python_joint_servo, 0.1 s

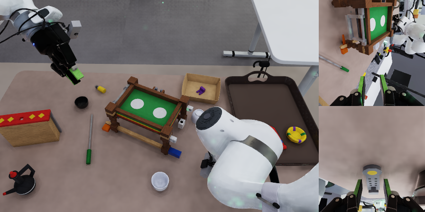R joints 39 -15 -6 -154 -25 111 -24, 284 -335 21, -15 -55 -82, 96 -27 1, 46. L joints -11 26 15 -81 -47 67 34, 534 216 221, -54 -64 -55, -22 -53 82, 32. Camera 12 -52 743, 63 2 -78, 3 -100 0
right.servo_j([0.681, -0.258, -0.099, -2.681, -0.437, 1.930, -0.423])
right.gripper.move(0.046)
left.servo_j([-0.198, 0.451, 0.257, -1.417, -0.822, 1.168, 0.594])
left.gripper.move(0.032)

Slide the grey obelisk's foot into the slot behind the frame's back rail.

right.servo_j([0.676, -0.251, -0.103, -2.689, -0.445, 1.946, -0.421])
right.gripper.move(0.042)
left.gripper.move(0.033)
